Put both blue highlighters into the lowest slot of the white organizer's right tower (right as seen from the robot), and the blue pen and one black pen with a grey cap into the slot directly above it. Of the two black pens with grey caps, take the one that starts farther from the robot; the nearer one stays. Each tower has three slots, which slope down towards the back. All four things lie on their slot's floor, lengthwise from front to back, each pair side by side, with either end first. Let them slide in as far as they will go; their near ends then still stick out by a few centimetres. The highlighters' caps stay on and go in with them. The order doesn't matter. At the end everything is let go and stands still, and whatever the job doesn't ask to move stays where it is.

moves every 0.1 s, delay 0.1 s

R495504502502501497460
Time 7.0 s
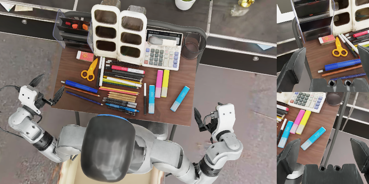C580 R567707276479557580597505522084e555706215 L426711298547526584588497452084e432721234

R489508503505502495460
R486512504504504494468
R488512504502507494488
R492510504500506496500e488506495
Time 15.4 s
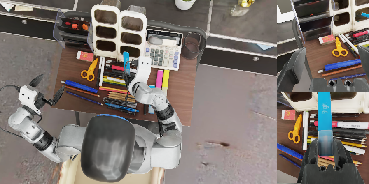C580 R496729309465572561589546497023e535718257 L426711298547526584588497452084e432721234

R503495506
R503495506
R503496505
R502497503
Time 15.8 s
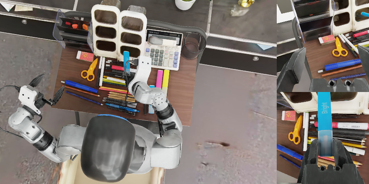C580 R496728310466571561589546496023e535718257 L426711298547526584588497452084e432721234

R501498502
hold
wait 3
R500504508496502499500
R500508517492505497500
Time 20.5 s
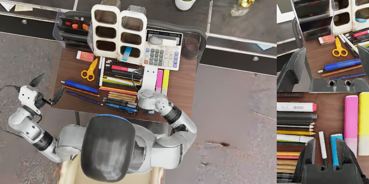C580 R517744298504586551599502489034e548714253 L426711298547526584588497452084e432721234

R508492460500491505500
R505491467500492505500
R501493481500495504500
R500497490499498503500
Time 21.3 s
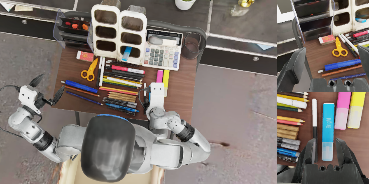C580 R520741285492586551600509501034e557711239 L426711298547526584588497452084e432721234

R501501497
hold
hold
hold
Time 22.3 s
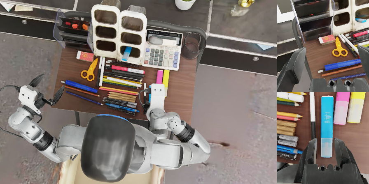C580 R521744282493589546600508499029e557711238 L426711298547526584588497452084e432721234

R500522495496500499500
R501517498e500500498
R501510500e502498500
R500505500
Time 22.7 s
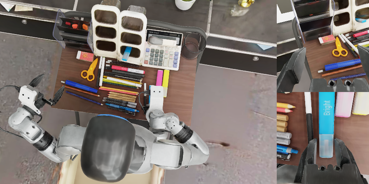C580 R521750280494591541600508498029e556712236 L426711298547526584588497452084e432721234

R500502501
R501502501
R501502500
R501502500
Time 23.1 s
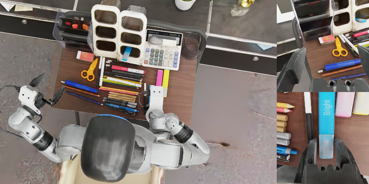C580 R521751280494591541600508498029e556712237 L426711298547526584588497452084e432721234

R501502500
hold
R501502500
hold
R501502500
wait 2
R501502500499501500495
R501502500499501500495
R500502499499500500495
R500502499500500500495
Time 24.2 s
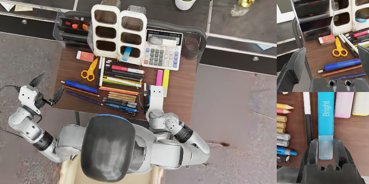C580 R521751280494591542600507498025e556712237 L426711298547526584588497452084e432721234

R500502499500500500495
R499502499499500500495
R499502499499500500495
R500494499499500500508
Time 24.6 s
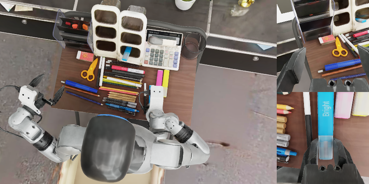C580 R521751281494591542600507498023e557711237 L426711298547526584588497452084e432721234

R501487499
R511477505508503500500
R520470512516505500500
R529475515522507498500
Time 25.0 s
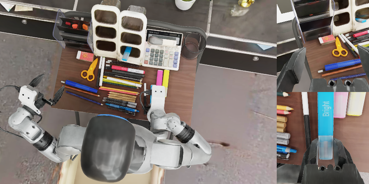C580 R524747280496590544600506496023e558710235 L426711298547526584588497452084e432721234

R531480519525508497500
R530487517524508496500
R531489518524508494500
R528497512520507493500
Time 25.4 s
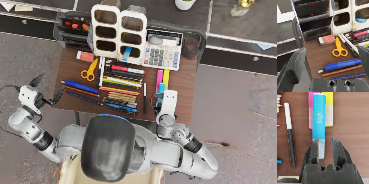C580 R534743283503577564599505488022e560705224 L426711298547526584588497452084e432721234

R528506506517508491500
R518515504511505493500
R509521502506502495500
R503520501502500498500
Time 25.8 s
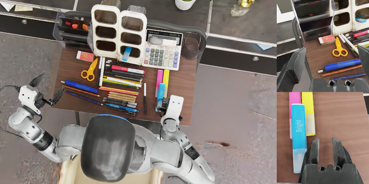C580 R541746284514565575598501481022e557704216 L426711298547526584588497452084e432721234

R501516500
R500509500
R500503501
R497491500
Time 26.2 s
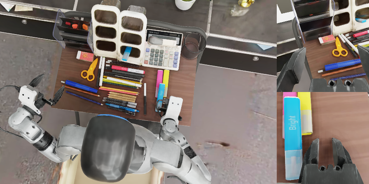C580 R542750285515563576598500480022e556706216 L426711298547526584588497452084e432721234

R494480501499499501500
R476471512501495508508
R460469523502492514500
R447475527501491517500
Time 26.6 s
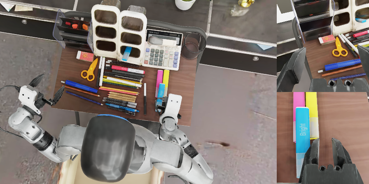C580 R538744288510563577599504484021e556707219 L426711298547526584588497452084e432721234

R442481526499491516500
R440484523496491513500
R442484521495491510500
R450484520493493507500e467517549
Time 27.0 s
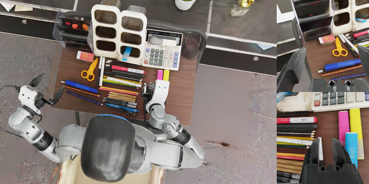C580 R518735300490561578597523494020e551715235 L426711298547526584588497452084e432721234

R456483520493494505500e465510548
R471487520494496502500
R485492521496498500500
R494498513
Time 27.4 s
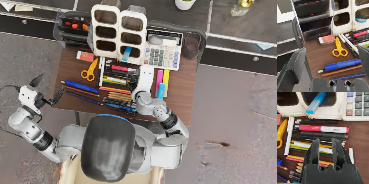C580 R503729308481565574596528499020e541719251 L426711298547526584588497452084e432721234

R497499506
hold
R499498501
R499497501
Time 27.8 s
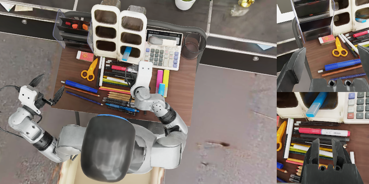C580 R503730310482567572596528499020e540718254 L426711298547526584588497452084e432721234

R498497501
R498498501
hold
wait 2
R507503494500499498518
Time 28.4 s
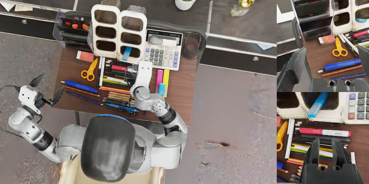C580 R502729310481566572596528499020e540718254 L426711298547526584588497452084e432721234

R515508487500499496518
R526513474498498493510
R532515466496499492500
R538515461494501491500
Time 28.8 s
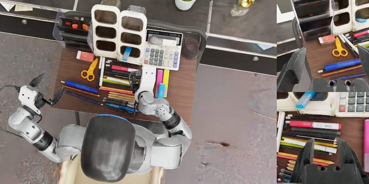C580 R509733304485569571598522499037e545718248 L426711298547526584588497452084e432721234

R538513459492502491500
R536510462491504491500
R532509464491505492500
R525507471492505494500
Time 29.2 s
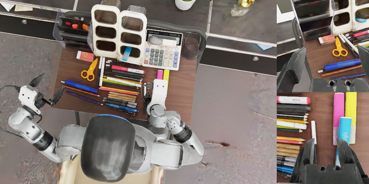C580 R523738291497578563599509493037e553714236 L426711298547526584588497452084e432721234

R521505477493504495500
R511502487496503498500
R505501493497502499500
R501500497
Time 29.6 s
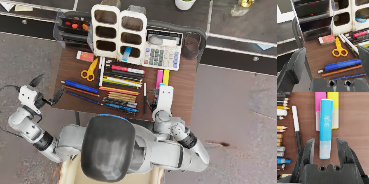C580 R529740284504582558599503489037e556711230 L426711298547526584588497452084e432721234

R500501497
R500501497
R500501497
R500501497
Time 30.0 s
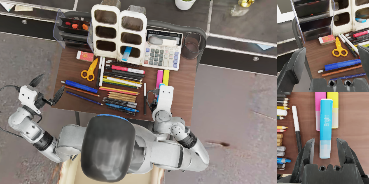C580 R529739284504582557599503488037e556711230 L426711298547526584588497452084e432721234

R500501498
hold
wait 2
R499508498499501501500
R499516496498502502500
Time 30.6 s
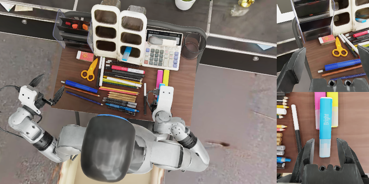C580 R529740283504582556599504488037e556711230 L426711298547526584588497452084e432721234

R500521497
R501522499
R501518500
R502515500
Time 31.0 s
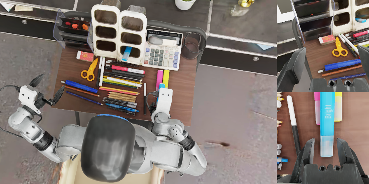C580 R529747282503584555599506486037e554712226 L426711298547526584588497452084e432721234

R501508501
R501504501
hold
hold
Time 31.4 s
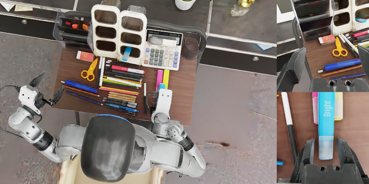C580 R529749282503584555599505486037e553713225 L426711298547526584588497452084e432721234

hold
R500501501500500500495
R500501500500500500495
R500500500500500500495
R500500500500500500495
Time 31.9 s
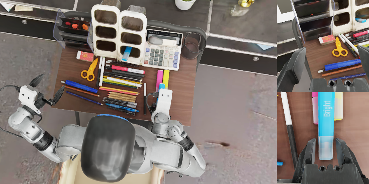C580 R529749282503584555599505486033e553713225 L426711298547526584588497452084e432721234

R500500500500500501495
R500500500500500501495
R500500500500500500495
R501500500500501500495
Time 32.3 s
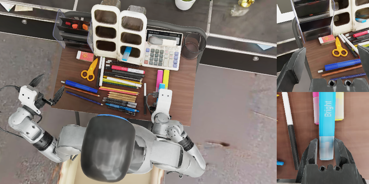C580 R529749282503584555599506487026e553713225 L426711298547526584588497452084e432721234

R501500500500501500495
R500500500500500500495
R500500500500500500495
R500500500500500500495
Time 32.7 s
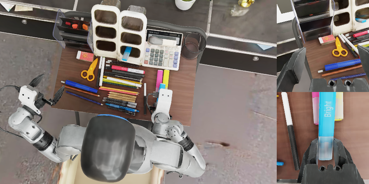C580 R529749282503583555599506486024e553713225 L426711298547526584588497452084e432721234

R501493500500500500508
R501487500
R507479504506501498500
R513474508511503496500
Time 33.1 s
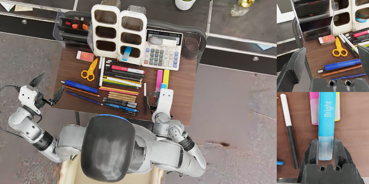C580 R530748282504584555599505485024e554712225 L426711298547526584588497452084e432721234

R520480510516504495500
R522486513518505494500
R524492512518505493500
R523494512518504493500
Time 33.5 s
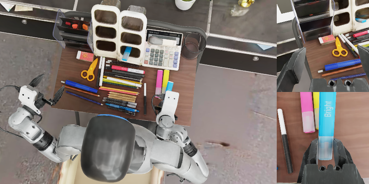C580 R536742283511574566598503481024e554709219 L426711298547526584588497452084e432721234

R518506506514502494500
R513515501510501495500
R505520500506499497500
R502519500503499498500
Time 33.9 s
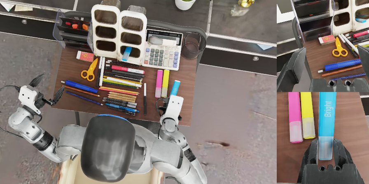C580 R541745284517563576597500478024e552708213 L426711298547526584588497452084e432721234

R500516501
R499516499
R499510498
R499505498
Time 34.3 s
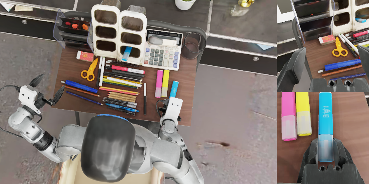C580 R542750285518561577597500477024e550709212 L426711298547526584588497452084e432721234

R496493499499498501500
R493481502499497502500
R477470514500493509500
R462465525501490515500
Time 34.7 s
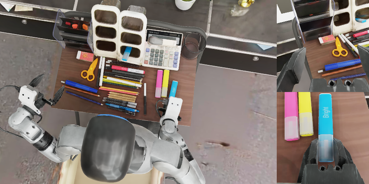C580 R541747285515561577598501479024e551709214 L426711298547526584588497452084e432721234

R449471529500488518500
R443479527498487519500
R440483524495488517500
R440485522493489515500e472523551
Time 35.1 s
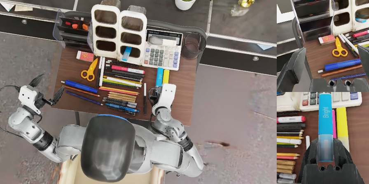C580 R525737298493560580597522492024e550715228 L426711298547526584588497452084e432721234

R444485519492492510500e466518552
R452485519492494506500
R468490519494497502500
R478496518495497501500
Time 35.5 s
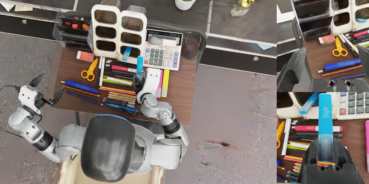C580 R506730307479563575594534498024e540720245 L426711298547526584588497452084e432721234

R491500511497499499500
R495500505
R497499501
R496498501
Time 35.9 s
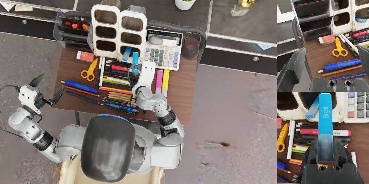C580 R503730310479566572594533496024e537720252 L426711298547526584588497452084e432721234

R497497501
R496497501
R497498501
R498499500
hold
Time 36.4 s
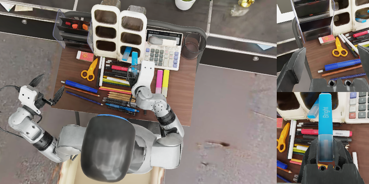C580 R503730310479566572594533497024e537720253 L426711298547526584588497452084e432721234

hold
R499502507496502500500
R500505514491504500500
R501511522485506497500
R503515526482507494500
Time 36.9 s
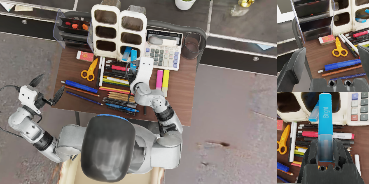C580 R502730314480570569594533494024e535718257 L426711298547526584588497452084e432721234

R503517525481507491500
R504517523481507489500
R504516519484507490500
R504514516486506491500
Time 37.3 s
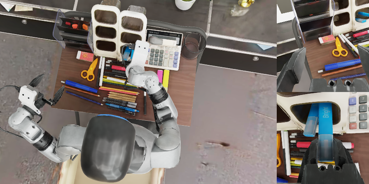C580 R501733323493583555596520483024e529711269 L426711298547526584588497452084e432721234

R505512513489505493500
R504509512492504494500e484485513
R504506507495503496500e489492506
R504503503498501498500
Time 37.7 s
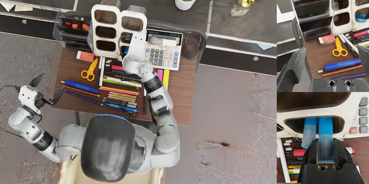C580 R500737327501590544597510477024e525705276 L426711298547526584588497452084e432721234

R505499502
R502498502
R502498502
R502498502
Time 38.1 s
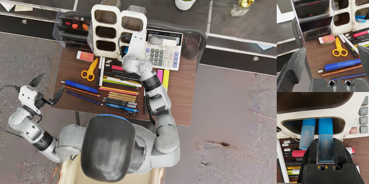C580 R501737328502590543597509476024e523704276 L426711298547526584588497452084e432721234

R501498502
R501498502
R500499501
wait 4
R500499500500500500514
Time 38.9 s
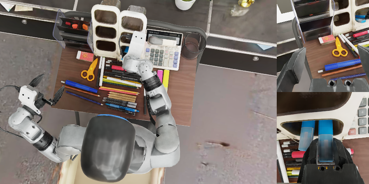C580 R501737328503590543597509476024e523704276 L426711298547526584588497452084e432721234

R500499500500500500509
hold
hold
hold
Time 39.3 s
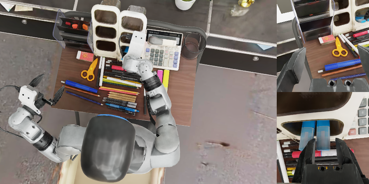C580 R501737328503590544597509476033e523704276 L426711298547526584588497452084e432721234

hold
hold
R498491499502498502500
R497481498504496505500
R492476495508489509500
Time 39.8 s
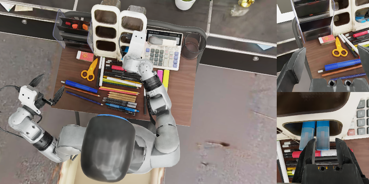C580 R501735328502589545597510477033e524705276 L426711298547526584588497452084e432721234

R490477492511485511500
R484493486513479506500
R479507482514475502500e505521480
R481518477513472497500e508521477
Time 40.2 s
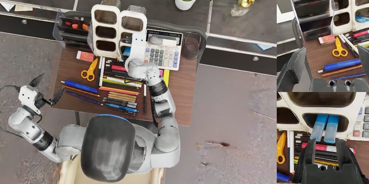C580 R499729326486583554598521493033e528707273 L426711298547526584588497452084e432721234

R486521476513472496500
R489520472512471496500
R491520468510471497500
R494517463508470497500
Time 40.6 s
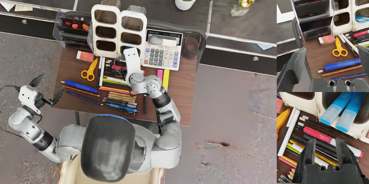C580 R494736318467574559593516532033e534714265 L426711298547526584588497452084e432721234

R495515460507470498500
R500513457505470498500
R502510454503470499500
R507507451501470499500
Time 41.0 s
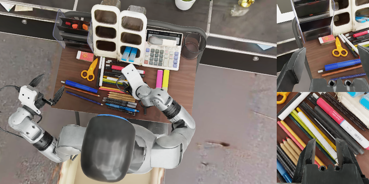C580 R494741305451572550576508564033e547712258 L426711298547526584588497452084e432721234

R511505448500470499500
R515502448499472499500
R515499448498473499500
R514497454497477499500
